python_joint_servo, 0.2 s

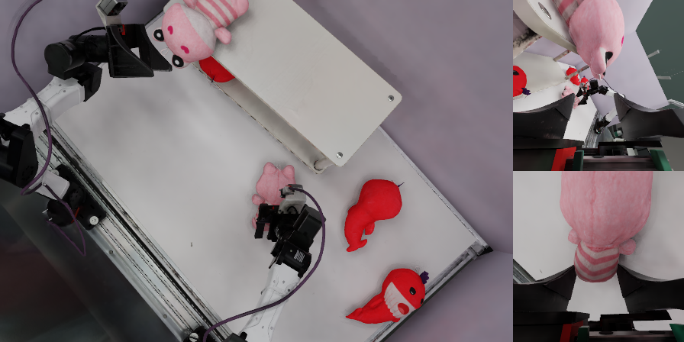R joints 17 117 83 -37 -28 -22, 380 -117 44, 13 53 -84, 71 -64 -29, 79. L joints 25 101 60 75 68 -97, 415 309 334, 67 -71 21, -44 -15 88, 83. Camera 394 -41 1191, 4 5 -100, 75 -66 0
right.servo_j([0.302, 2.038, 1.441, -0.644, -0.483, -0.378])
right.gripper.move(0.079)
left.servo_j([0.433, 1.761, 1.049, 1.306, 1.188, -1.685])
left.gripper.move(0.083)

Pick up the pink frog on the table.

right.servo_j([0.307, 2.048, 1.436, -0.639, -0.476, -0.380])
right.gripper.move(0.037)
left.servo_j([0.433, 1.761, 1.049, 1.306, 1.188, -1.687])
left.gripper.move(0.080)
